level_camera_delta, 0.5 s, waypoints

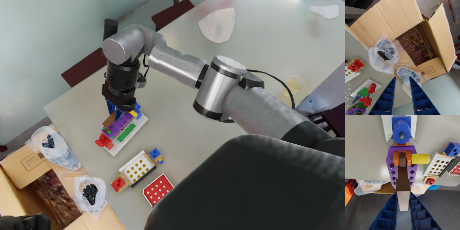R -196 710 269, -29 88 -37, 77 -1 -63, 18. L -373 697 -41, -6 99 15, -99 -3 -16, 25. Camera 886, 0 93 36, 100 0 0

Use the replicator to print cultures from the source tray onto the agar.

R497487499500500502487 L500500500500500500499
